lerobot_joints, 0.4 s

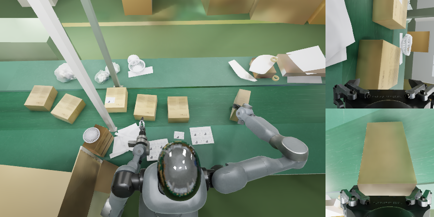R joints 51 17 -114 93 -62 13 -36, 566 -587 171, 61 -35 -72, 40 91 -11, 88. L joints 92 -71 -17 -128 -99 -26 -35, 463 188 138, 90 1 -44, 44 5 90, 102. Camera -96 50 1336, 49 -1 -87, -3 -100 0
{"right_j1.pos": 50.7, "right_j2.pos": 17.4, "right_j3.pos": -114.2, "right_j4.pos": 93.4, "right_j5.pos": -61.7, "right_j6.pos": 12.5, "right_j7.pos": -36.4, "right_grip.pos": 86, "left_j1.pos": 92.0, "left_j2.pos": -70.9, "left_j3.pos": -16.8, "left_j4.pos": -128.0, "left_j5.pos": -99.2, "left_j6.pos": -26.3, "left_j7.pos": -35.1, "left_grip.pos": 100}

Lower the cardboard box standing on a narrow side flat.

{"right_j1.pos": 49.0, "right_j2.pos": 23.7, "right_j3.pos": -117.8, "right_j4.pos": 95.8, "right_j5.pos": -69.8, "right_j6.pos": 13.2, "right_j7.pos": -45.3, "right_grip.pos": 47, "left_j1.pos": 92.0, "left_j2.pos": -70.9, "left_j3.pos": -16.8, "left_j4.pos": -128.0, "left_j5.pos": -99.2, "left_j6.pos": -26.3, "left_j7.pos": -35.1, "left_grip.pos": 100}
